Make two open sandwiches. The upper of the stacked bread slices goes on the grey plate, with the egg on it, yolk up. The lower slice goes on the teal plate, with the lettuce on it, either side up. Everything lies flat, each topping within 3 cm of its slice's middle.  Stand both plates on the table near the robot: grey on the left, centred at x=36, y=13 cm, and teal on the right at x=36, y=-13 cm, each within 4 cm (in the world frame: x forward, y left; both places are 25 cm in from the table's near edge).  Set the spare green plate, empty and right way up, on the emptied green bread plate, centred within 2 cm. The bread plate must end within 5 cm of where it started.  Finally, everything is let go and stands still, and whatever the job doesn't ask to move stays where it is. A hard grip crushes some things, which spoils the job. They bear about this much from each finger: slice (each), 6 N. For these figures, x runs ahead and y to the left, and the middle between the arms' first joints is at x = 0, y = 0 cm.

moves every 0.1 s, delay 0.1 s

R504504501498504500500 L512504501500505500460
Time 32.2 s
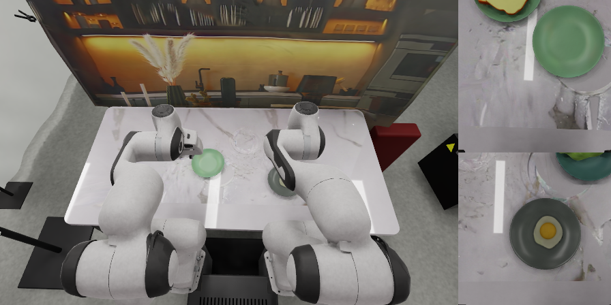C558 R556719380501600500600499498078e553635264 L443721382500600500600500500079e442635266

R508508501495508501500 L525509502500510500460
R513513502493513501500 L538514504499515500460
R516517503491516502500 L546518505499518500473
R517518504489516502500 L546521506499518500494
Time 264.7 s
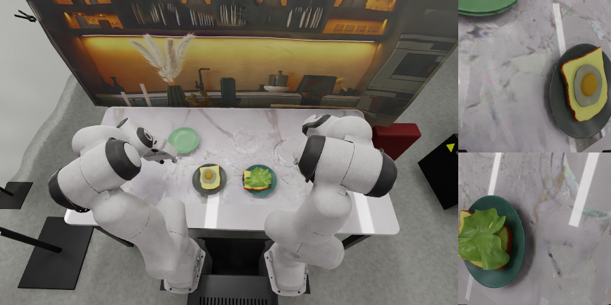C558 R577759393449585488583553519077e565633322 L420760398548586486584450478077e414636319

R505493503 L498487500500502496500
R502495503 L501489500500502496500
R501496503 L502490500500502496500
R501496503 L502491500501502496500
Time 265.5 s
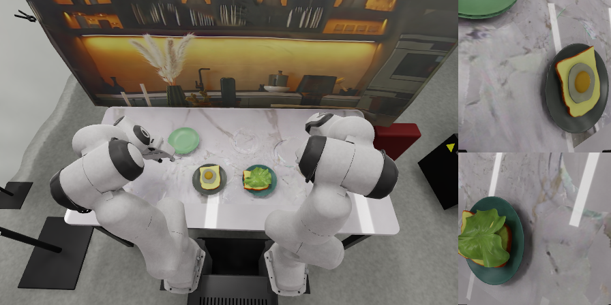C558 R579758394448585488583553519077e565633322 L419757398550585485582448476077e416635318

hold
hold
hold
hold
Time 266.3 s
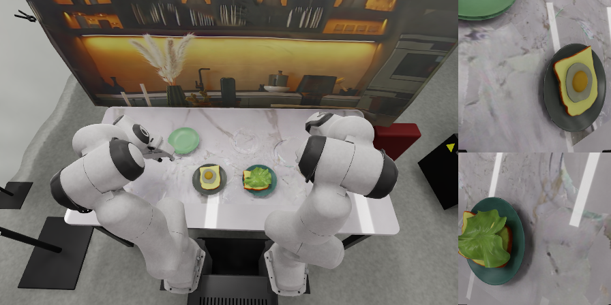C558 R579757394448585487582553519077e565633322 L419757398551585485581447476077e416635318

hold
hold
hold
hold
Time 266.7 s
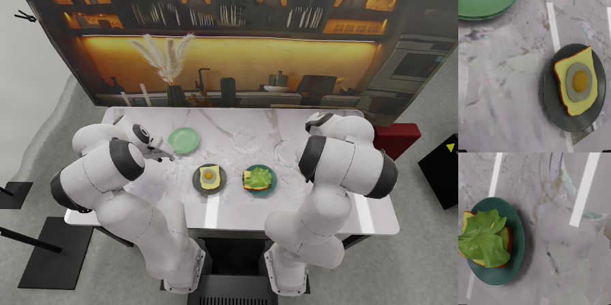C558 R579757394448585487582553519077e565633322 L419757398551585485581447476077e416635318

hold
hold
hold
hold
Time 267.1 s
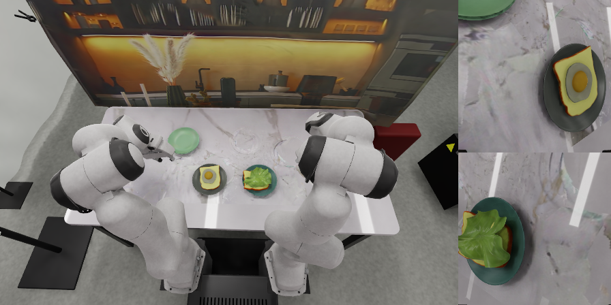C558 R579757394448585487582553519077e565633322 L419757398551585485581447476077e416635318

done
